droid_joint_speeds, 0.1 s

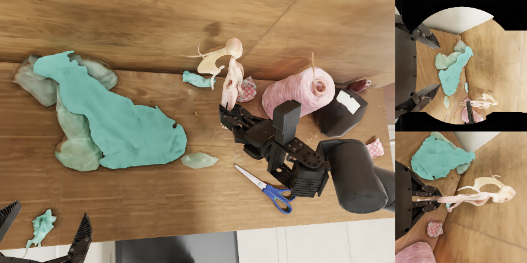R joints -48 -49 78 -122 -84 20 -47, 453 -22 117, 65 40 -64, 46 -89 -8, 11. L joints 56 7 46 -159 24 49 -35, 256 334 184, 77 -22 -60, -24 -97 4, 108. Camera 305 200 702, 15 -24 -96, -3 -97 24

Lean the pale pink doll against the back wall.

[0.48, 0.34, -0.02, 0.61, 0.84, -1.11, 0.09, 1.00, 0.00, 0.00, 0.00, 0.00, 0.00, 0.00, 0.00, 0.00]
